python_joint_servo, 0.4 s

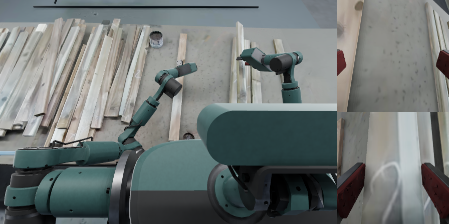R joints 141 -94 74 78 13 -83 -137, 632 -296 123, 66 27 -71, -18 -86 -49, 49. L joints -107 -117 132 -90 16 67 -51, 579 4 113, 66 -47 -59, -10 -83 55, 84. Camera -2 105 759, 45 0 -89, 0 -100 0
right.servo_j([2.463, -1.647, 1.293, 1.357, 0.230, -1.441, -2.397])
right.gripper.move(0.049)
left.servo_j([-1.873, -2.037, 2.305, -1.576, 0.271, 1.170, -0.887])
left.gripper.move(0.084)

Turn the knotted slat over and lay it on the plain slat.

right.servo_j([2.428, -1.715, 1.406, 1.424, 0.341, -1.356, -2.348])
right.gripper.move(0.005)
left.servo_j([-1.849, -2.060, 2.214, -1.631, 0.088, 1.042, -0.895])
